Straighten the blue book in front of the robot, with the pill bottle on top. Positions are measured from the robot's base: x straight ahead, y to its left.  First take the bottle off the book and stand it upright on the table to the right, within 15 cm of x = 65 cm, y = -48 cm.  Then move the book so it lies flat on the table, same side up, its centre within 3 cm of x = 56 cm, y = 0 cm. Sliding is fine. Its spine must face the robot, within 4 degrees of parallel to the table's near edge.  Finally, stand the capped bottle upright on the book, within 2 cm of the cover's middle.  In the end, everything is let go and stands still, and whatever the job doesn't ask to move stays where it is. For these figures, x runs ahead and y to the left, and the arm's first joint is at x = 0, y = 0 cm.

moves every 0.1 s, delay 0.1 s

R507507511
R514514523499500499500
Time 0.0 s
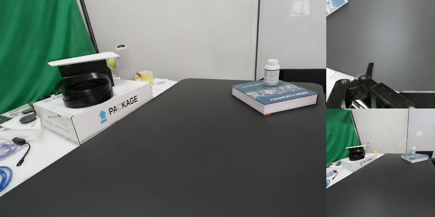C524 R536469340492598519470516406090e650408274

R516517527
R519520535499499500500
R521521538
R523523541500498500500
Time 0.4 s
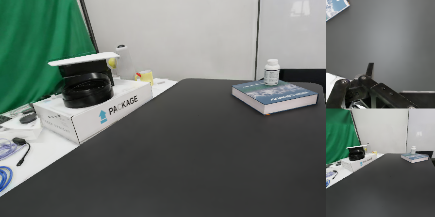C524 R541474347493598516470513406090e650408275

R518517531
R518518531500498499500
R518519533
R521521538500498499500
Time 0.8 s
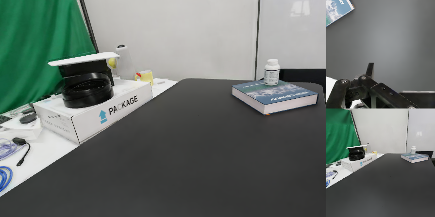C524 R547480356493599515470512405090e649408276

R517517531
R518518532
R518519534500499500500
R522522538
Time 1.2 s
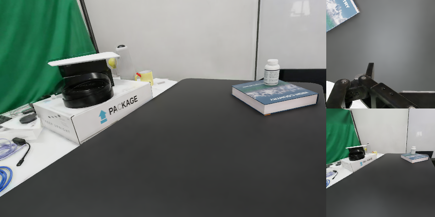C524 R552485364494599513471511405090e647407278

R518517531
R519518532500498499500
R519519534
R522521539500498499500
